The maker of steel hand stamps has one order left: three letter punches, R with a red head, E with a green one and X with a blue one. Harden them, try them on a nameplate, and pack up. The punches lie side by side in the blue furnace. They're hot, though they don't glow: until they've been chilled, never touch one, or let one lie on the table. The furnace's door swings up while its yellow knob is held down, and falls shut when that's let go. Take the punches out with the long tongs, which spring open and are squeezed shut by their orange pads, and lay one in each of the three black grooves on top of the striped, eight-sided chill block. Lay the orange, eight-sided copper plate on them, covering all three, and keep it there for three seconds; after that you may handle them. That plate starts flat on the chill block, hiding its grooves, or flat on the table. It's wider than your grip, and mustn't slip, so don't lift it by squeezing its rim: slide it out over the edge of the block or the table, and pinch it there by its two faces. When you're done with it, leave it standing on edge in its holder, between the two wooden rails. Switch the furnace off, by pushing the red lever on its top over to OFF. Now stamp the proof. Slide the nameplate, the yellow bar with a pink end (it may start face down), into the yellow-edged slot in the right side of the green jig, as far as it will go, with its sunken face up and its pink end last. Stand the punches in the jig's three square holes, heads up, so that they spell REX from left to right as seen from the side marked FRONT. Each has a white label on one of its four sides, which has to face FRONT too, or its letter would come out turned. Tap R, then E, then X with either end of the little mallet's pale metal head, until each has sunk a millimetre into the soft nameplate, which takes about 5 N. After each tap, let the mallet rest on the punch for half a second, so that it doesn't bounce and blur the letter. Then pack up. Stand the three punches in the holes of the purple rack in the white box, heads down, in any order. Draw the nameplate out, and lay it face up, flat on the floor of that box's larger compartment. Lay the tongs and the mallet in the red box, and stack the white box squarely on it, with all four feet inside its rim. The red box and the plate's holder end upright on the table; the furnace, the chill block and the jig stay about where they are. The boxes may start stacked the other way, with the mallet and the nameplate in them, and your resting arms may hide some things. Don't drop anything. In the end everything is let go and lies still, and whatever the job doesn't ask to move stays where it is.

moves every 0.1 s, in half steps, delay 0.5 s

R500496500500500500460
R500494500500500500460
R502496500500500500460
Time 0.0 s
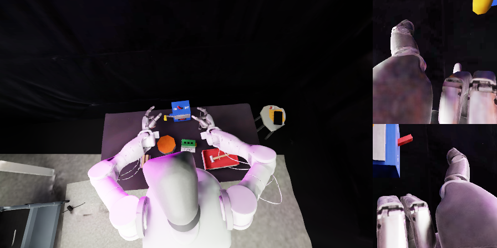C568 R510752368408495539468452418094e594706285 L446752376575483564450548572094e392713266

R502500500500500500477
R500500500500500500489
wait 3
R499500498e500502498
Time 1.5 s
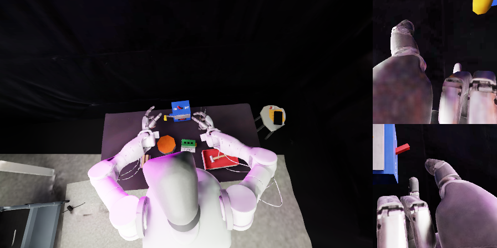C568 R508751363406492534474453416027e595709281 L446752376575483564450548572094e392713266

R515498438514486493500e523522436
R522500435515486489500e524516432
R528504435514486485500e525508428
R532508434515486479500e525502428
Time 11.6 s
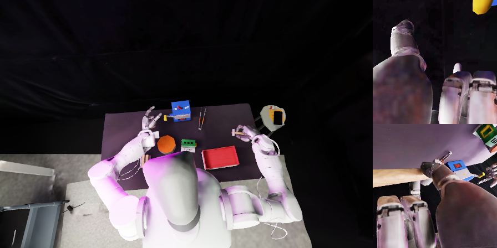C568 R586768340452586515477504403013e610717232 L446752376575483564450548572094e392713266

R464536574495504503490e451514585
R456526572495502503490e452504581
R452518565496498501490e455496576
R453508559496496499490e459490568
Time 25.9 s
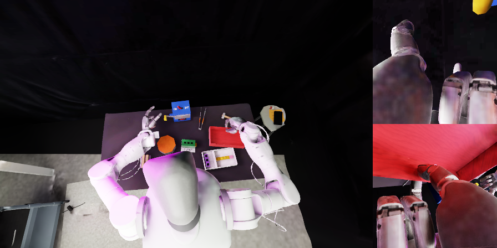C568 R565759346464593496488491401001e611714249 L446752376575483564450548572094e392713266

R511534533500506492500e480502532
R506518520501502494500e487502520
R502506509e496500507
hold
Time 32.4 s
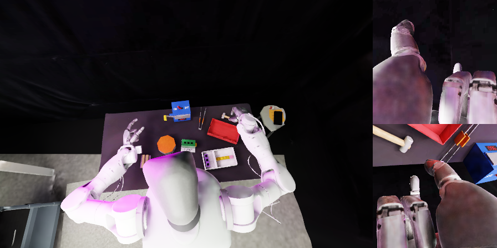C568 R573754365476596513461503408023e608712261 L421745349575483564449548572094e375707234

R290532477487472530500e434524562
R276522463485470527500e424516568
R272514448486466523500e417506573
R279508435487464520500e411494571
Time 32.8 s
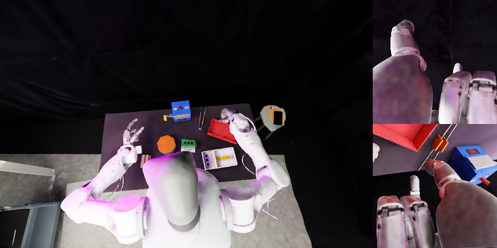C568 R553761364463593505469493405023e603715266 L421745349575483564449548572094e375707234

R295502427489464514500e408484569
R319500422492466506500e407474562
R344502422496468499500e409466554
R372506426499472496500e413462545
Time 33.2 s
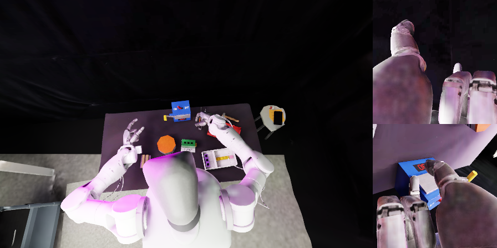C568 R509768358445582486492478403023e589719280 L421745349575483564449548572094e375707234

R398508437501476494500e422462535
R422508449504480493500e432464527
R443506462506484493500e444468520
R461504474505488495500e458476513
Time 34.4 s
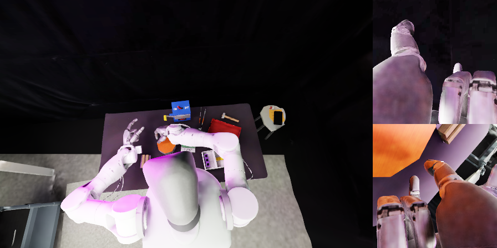C568 R448773328460582458534471410023e550704302 L421745349575483564449548572094e375707234

hold
hold
hold
hold
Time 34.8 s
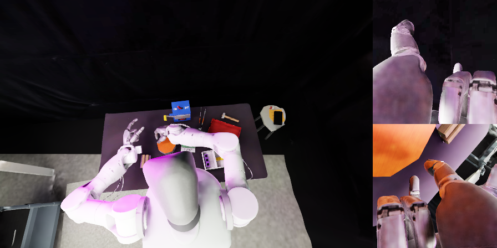C568 R448773328460582458534471411023e550704302 L421745349575483564449548572094e375707234

R500512500
R500524500
R498528500
R498520500
R508510494
R516502492
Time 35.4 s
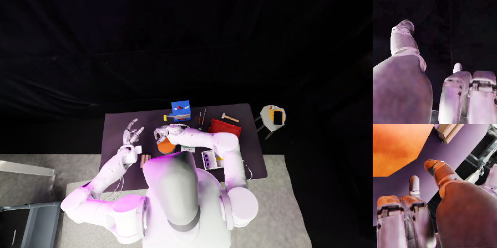C568 R448773328460581458534471411023e550704302 L421745349575483564449548572094e375707234

R520500492
R518500494
R515502495
R514502495
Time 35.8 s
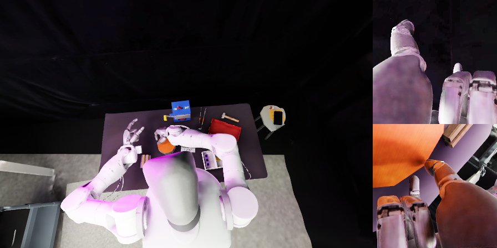C568 R448777328460581458535471411023e549706301 L421745349575483564449548572094e375707234

R514500495
R513500497e509486504
R511500498e507486506
R509500498
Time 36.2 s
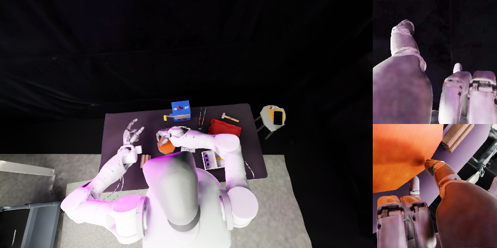C568 R451777326460581458535471411023e553706301 L421745349575483564449548572094e375707234

R509500498
R509500498
R507500497
R507500497
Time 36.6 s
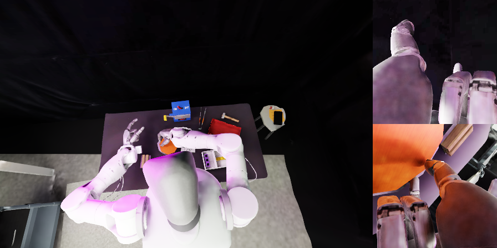C568 R453778324460581458534471411023e555705302 L421745349575483564449548572094e375707234

R508500500
R508502500
R507502497e501486504
R507500497e501484506
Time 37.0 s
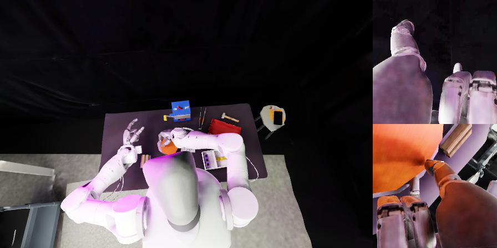C568 R455777324460581458535471411023e557704302 L421745349575483564449548572094e375707234

R506498499
R507500497
R507500497
R506500499
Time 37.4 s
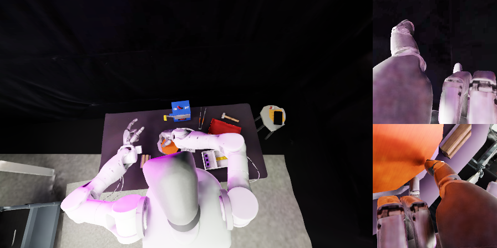C568 R456778323460581458534471411023e558704302 L421745349575483564449548572094e375707234

R504500499
hold
hold
hold
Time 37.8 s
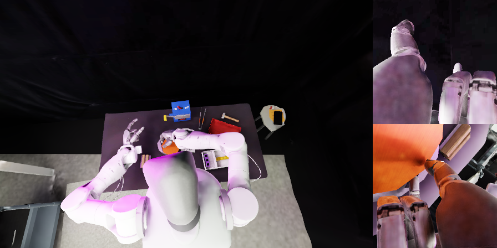C568 R457778322460581458535471411023e559702302 L421745349575483564449548572094e375707234

hold
R494476507500500500519
R487450509500500500519
R490466506500500500510
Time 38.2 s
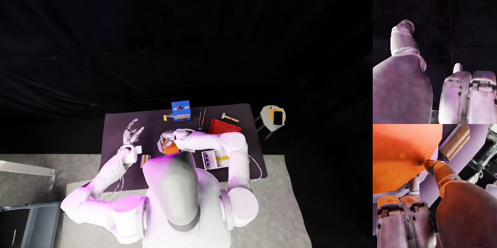C568 R458778322460581458535471411023e559701302 L421745349575483564449548572094e375707234

R498492501
hold
hold
R503500505502500500500e502500500
R513502522510498500500e506496499
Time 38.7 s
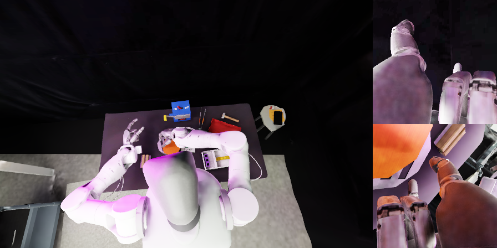C568 R457772323460581458534471411040e559699303 L421745349575483564449548572094e375707234

R526504545522496501500e512490501
R538504565533492500500e516484502
R551502578540488497500e522480501
R562498585544482496500e527478500
R572496585549476493500e529476499
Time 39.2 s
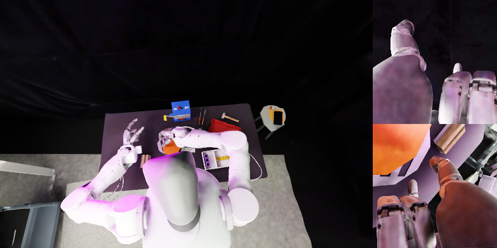C568 R457772324460582459535473410040e560698303 L421745349575483564449548572094e375707234

R582494579550472489500e531472497
R590494571549466485500e534472496
R597498560546462480500e534472494
R601502549542460477500e532472493
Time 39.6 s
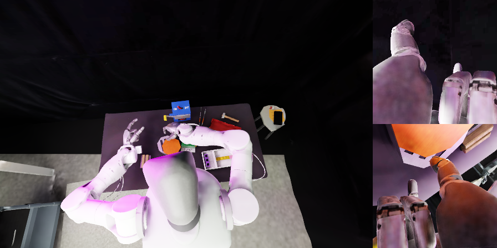C568 R467773339463591479542496409040e564695303 L421745349575483564449548572094e375707234

R604504537537458474500e531474491
R605506527530460470500e531476491
R602508520523464471500e527478490
R595510514519468472500e523480491
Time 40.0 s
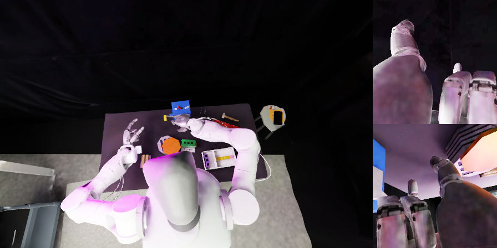C568 R485773355474596506563522425040e570689303 L421745349575483564449548572094e375707234

R581510507514474475500e518484492
R561506504509480481500e514490493
R536502502504488491500e509494496
R514500501e502498499
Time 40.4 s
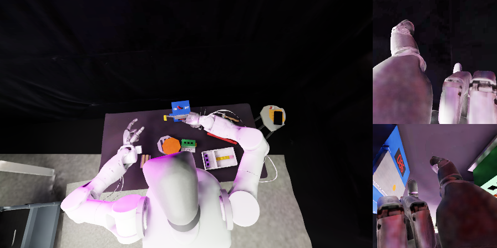C568 R508774364489596525586522454040e577684301 L421745349575483564449548572094e375707234

hold
hold
hold
hold
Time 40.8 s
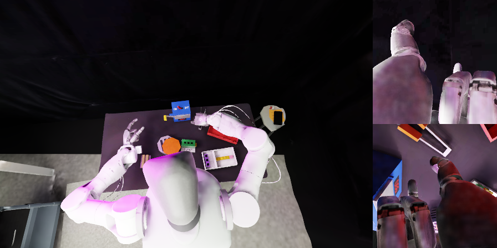C568 R523776366499594533595511472040e580681300 L421745349575483564449548572094e375707234

R505512515506496493500e491514504
R517538549515490481500e475546509
R530560565519486474500e463572508
R530554546513490478500e470562503
R512526517504496491500e487528501
R500506502
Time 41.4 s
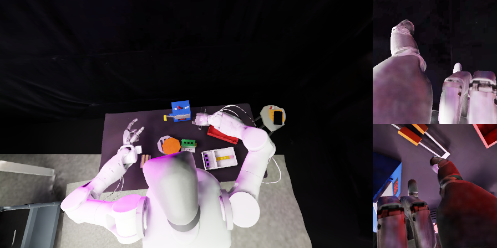C568 R524776367500594534596510473040e580683300 L421745349575483564449548572094e375707234

hold
hold
hold
L478466480500500500460
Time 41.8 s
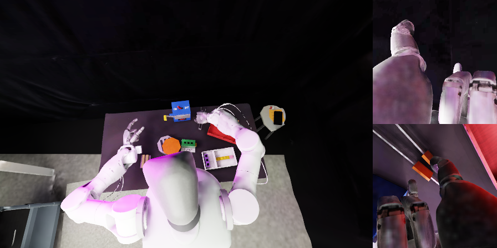C568 R530784378511589544598498481041e575692301 L421745349575483564449548572094e375707234

L456430461500500500460
L467454476500500502460
L489490493500500500475
L500500500500500500487
hold
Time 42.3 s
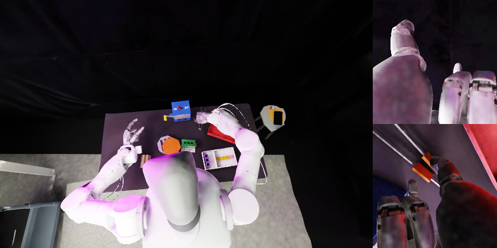C568 R530785378511589544598497481041e574693301 L420743348575483564450548572083e375705233

hold
hold
L508514494493500496500e500502498
L529552480475504484500e503508497
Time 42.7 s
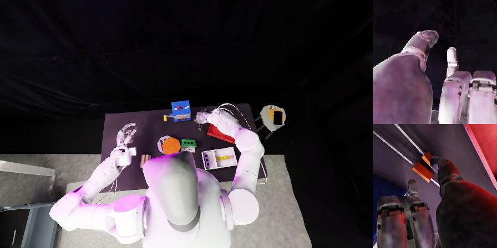C568 R530785378511589544598497481041e574693301 L415736344575483564450548572026e372698228

L557596458452508470500e504518493
L587624428434510460500e505524487
L609634396422514455500e506526483
L621622372419518452500e507528477
L622594358421518450500e508526473
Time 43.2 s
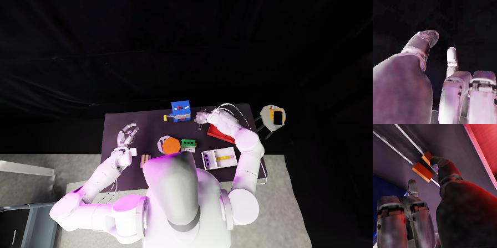C568 R530785378511589544598497481041e574693301 L417739343575484564451553570026e372698228

L610564364431516455500e508520473
L586536387447514465500e507514479
L552514430468508478500e503508486
L521504474487504493500e501504494
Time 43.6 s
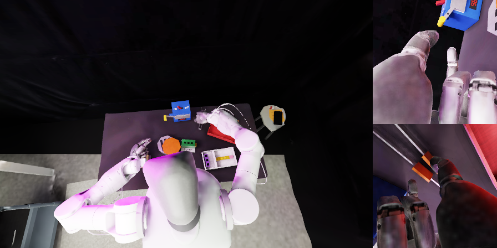C568 R530785378511589544598497481041e574693301 L437766323577494563479591535026e373703225

L505500495
hold
hold
hold
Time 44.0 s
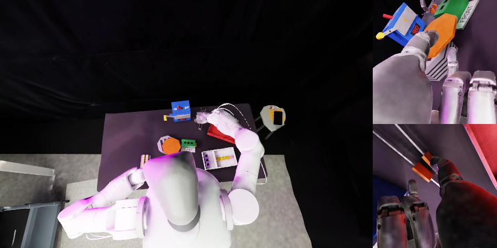C568 R530785378511589544598497481041e574693301 L459777297583498556509599491026e375707221

L503510513502494500500e508520500
L515530541504486501500e526562502
L527542558502482499500e544588506
L528532548500486498500e540572505
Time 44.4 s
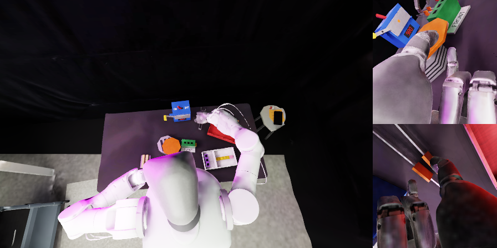C568 R530785378511589544598497481041e574693301 L461777294583498555510599488026e375708220

L516514520500494500500e520532503
L505502505
hold
hold
hold
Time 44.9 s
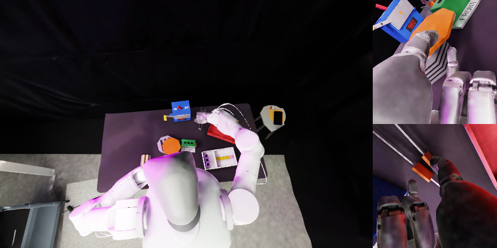C568 R530785378511589544598497481041e574693301 L464784303578498563511599490026e380718220

hold
L502500500
L505500503
L505500503
L505500503
L507500504
L507500504
L505500503
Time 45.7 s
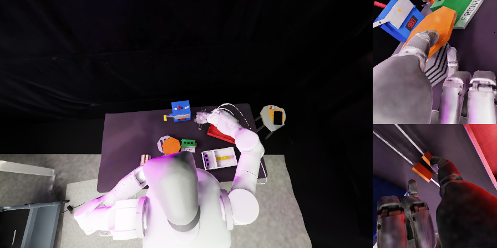C568 R530785378511589544598497481041e574693301 L466785305577498564511599491026e382722221

L505500505
L505500505
L507500504
L504500501
